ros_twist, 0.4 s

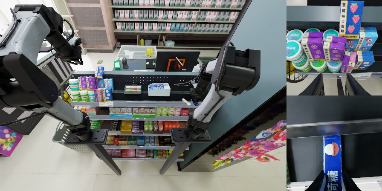R 220 -376 38, 0 -3 -100, -8 -100 3, 18. L 276 323 288, 47 1 -88, 0 -100 -1, 26. Camera -246 -11 559, 71 -2 -71, -2 -100 1

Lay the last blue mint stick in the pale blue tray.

right_twist: {linear: {x: 0.009, y: 0.092, z: 0.137}, angular: {x: -0.01, y: -0.13, z: -0.02}}
right_gripper: {position: 0.000}
left_twist: {linear: {x: 0.000, y: 0.000, z: 0.000}, angular: {x: 0.00, y: 0.00, z: 0.00}}
left_gripper: {position: 0.026}
